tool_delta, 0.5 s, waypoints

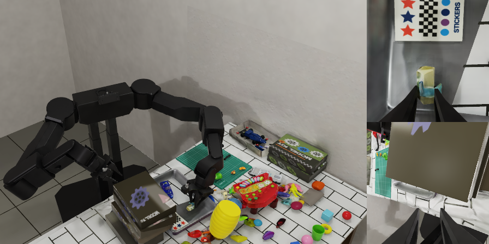R -265 1069 1169, 67 74 9, -56 58 -60, 29. L 46 1194 1143, -27 93 -25, -66 0 75, 22. Base. Camera 1225, 0 56 83, 100 0 0

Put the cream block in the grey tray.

R500500500501500501501 L498500508500500500496 B500500500
